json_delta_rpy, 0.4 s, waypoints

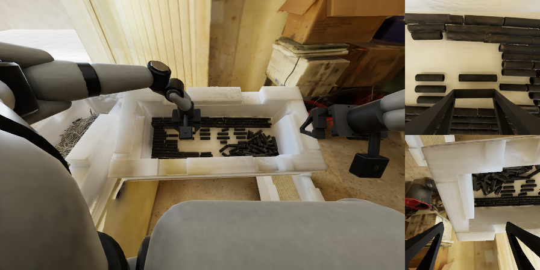R 325 -249 136, 56 3 -83, 1 100 5, 89. L 463 121 -8, 7 1 -100, -6 100 1, 53. Base. Camera 62 61 386, 70 0 -72, 1 -100 0

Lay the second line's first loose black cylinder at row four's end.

{"right": {"position": {"x": 0.0, "y": -0.2, "z": 0.0}}, "left": {"position": {"x": -31.8, "y": -1.3, "z": -6.3}, "rotation": {"roll": -0.2, "pitch": 6.2, "yaw": -0.7}, "grip": 0.57}, "base": {"forward": -0.2, "left": 0.0, "turn_left": 0.0}}
